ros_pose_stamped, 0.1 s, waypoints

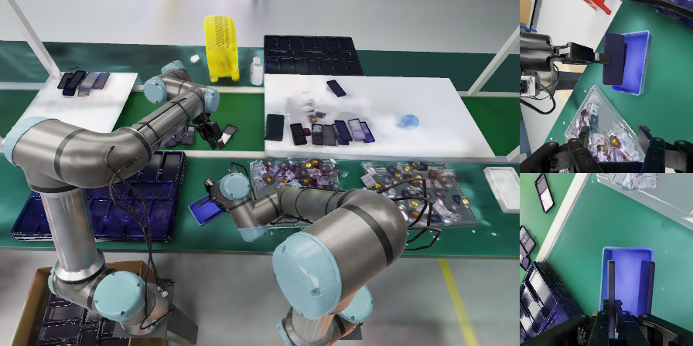R 361 113 115, 37 34 -87, -66 -56 -50, 8. L 526 98 206, -48 -47 -74, 52 53 -67, 67. Camera -161 -42 1039, 57 -2 -82, 1 -100 3
right_pose: {position: {x: 0.3613, y: 0.1128, z: 0.1146}, orientation: {x: -0.879, y: 0.402, z: -0.100, w: 0.237}}
right_gripper: {position: 0.0084}
left_pose: {position: {x: 0.5256, y: 0.0980, z: 0.2056}, orientation: {x: -0.353, y: -0.864, z: 0.331, w: 0.140}}
left_gripper: {position: 0.0668}

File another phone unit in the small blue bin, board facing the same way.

right_pose: {position: {x: 0.3602, y: 0.1120, z: 0.1173}, orientation: {x: -0.890, y: 0.438, z: -0.056, w: 0.114}}
right_gripper: {position: 0.0002}
left_pose: {position: {x: 0.5256, y: 0.0983, z: 0.2063}, orientation: {x: -0.354, y: -0.865, z: 0.329, w: 0.138}}
left_gripper: {position: 0.0667}
